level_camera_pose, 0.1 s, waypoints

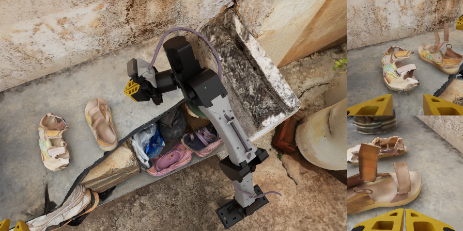R -135 552 282, -95 27 -14, -14 1 99, 0. L -348 510 -52, 7 11 99, 100 2 -8, 25. Camera 650, -2 93 36, 100 2 0
R466638321405527486486501599000 L413628237507511599600502492025

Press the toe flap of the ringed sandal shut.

R460641320405527486486500599000 L413627237508511599600501492024
